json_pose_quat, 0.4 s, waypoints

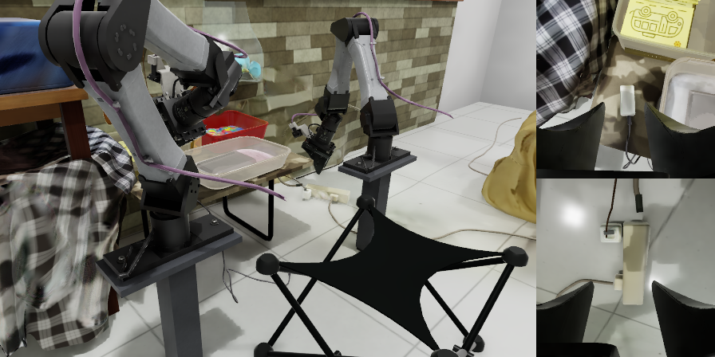R 308 -446 127, 33 18 -93, 44 -90 -1, 69. L 204 194 380, 84 19 -51, 22 -97 0, 46. Camera -537 582 655, 67 -62 -40, -67 -74 1
{"right": {"position": [0.308, -0.446, 0.127], "rotation": [0.050, -0.957, -0.221, -0.184], "gripper": 0.069}, "left": {"position": [0.204, 0.194, 0.380], "rotation": [0.057, -0.862, -0.097, -0.494], "gripper": 0.046}}

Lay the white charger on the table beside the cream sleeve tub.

{"done": true}
